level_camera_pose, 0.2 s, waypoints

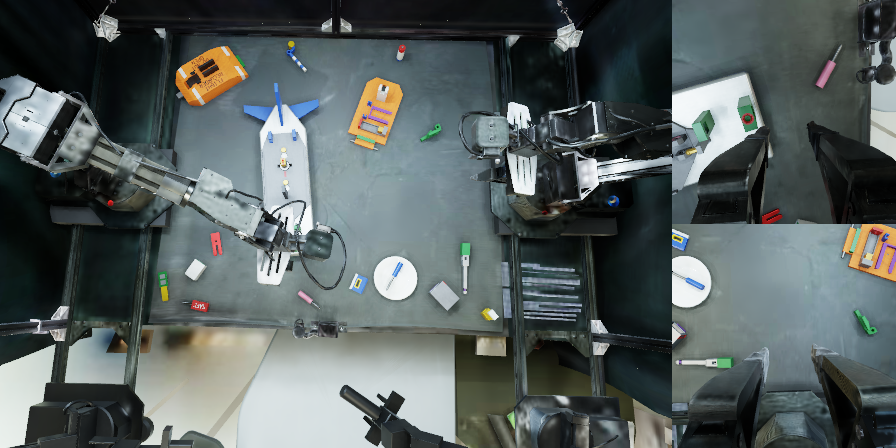R 255 717 237, -47 88 1, 2 1 100, 33. L -97 851 82, 22 96 -18, -13 -16 -98, 29. Camera 963, 0 98 18, 100 0 0
R564679309453588501502501600033 L476713271522596482487484402029

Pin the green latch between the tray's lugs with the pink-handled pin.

R564679309453588501502500600034 L479718260527594478458492410030
